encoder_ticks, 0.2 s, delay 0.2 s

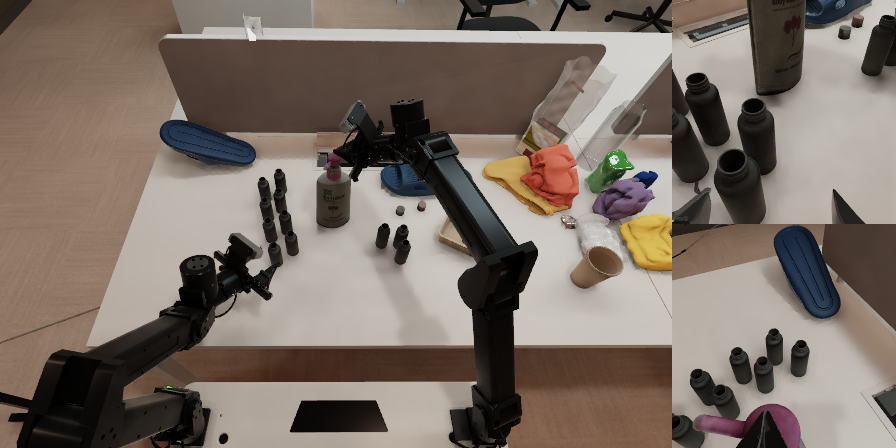R joints 20 125 130 -38 -41 -25, 511 4 276, 36 83 -43, 92 -40 0, 0. L joints -8 72 21 30 27 12, 330 167 112, 72 -60 -35, -63 -78 1, 54. Camera -85 21 863, 57 -2 -82, 0 -100 2
2278,3468,3531,1610,1587,1767,0,1959,2873,2286,2387,2357,2190,54

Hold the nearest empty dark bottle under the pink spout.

2278,3468,3531,1610,1587,1767,0,2017,2860,2283,2356,2410,2221,54
